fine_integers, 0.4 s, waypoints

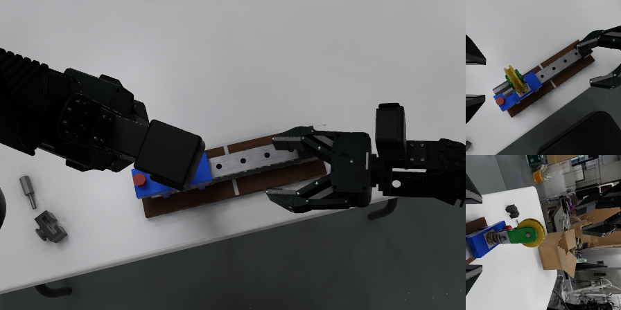R 371 -19 162, 27 92 -28, 94 -31 -13, 68. L 412 152 271, 11 -22 -97, -83 52 -21, 36. Camera 212 70 825, 27 -5 -96, -19 -98 0
37110,-1861,16220,-17030,-11108,-11570,6840,41195,15163,27104,14878,-27328,3817,3646

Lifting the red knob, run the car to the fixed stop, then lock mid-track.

33150,-6482,7779,-19207,-11360,-12293,6882,41119,15950,27413,6826,-31359,5234,3650
